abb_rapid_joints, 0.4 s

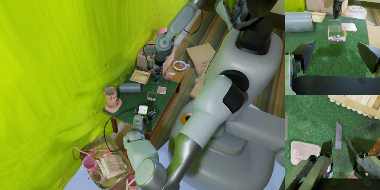R joints 41 49 -102 108 133 -35 37, 404 -154 25, 9 6 -99, 47 -88 -1, 22. L joints 25 -22 53 -99 -47 -24 27, 345 76 60, 25 -92 -31, -97 -26 0, 70. Camera 21 735 1042, 30 -56 -77, -88 -47 0
T_ROB_R: MoveAbsJ [41.0,48.9,-101.7,107.9,132.8,-34.9,36.6], vmax, fine, tool0;
T_ROB_R: g_MoveTo 22.2;
T_ROB_L: MoveAbsJ [24.6,-22.3,53.1,-99.5,-46.6,-24.2,26.9], vmax, fine, tool0;
T_ROB_L: g_MoveTo 69.7;

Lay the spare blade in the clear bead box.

T_ROB_R: MoveAbsJ [42.3,52.0,-106.0,107.1,134.6,-30.7,35.3], vmax, fine, tool0;
T_ROB_R: g_MoveTo 21.6;
T_ROB_L: g_MoveTo 70.2;
